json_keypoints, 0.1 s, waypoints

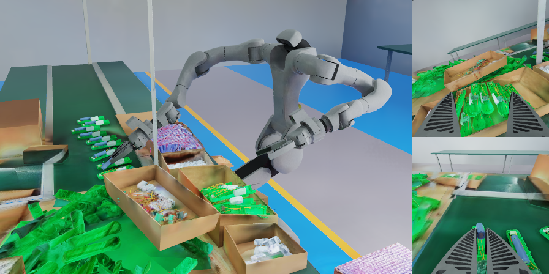R 788 -119 68, 83 6 -56, 7 -100 0, 18. L 312 410 226, 94 -3 -35, -13 -95 -28, 119. Camera 1006 1684 818, -32 -88 -34, -94 34 0
{"right": {"points": [689.3, -126.0, 134.8, 787.2, -100.6, 67.5, 789.8, -138.1, 67.6]}, "left": {"points": [199.3, 413.4, 268.2, 302.9, 344.4, 207.2, 320.7, 476.4, 245.7]}}

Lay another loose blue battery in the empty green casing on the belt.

{"right": {"points": [690.6, -126.6, 132.7, 788.1, -102.8, 64.7, 790.6, -136.0, 65.0]}, "left": {"points": [199.0, 413.0, 268.0, 302.8, 344.5, 206.8, 320.1, 476.5, 245.4]}}
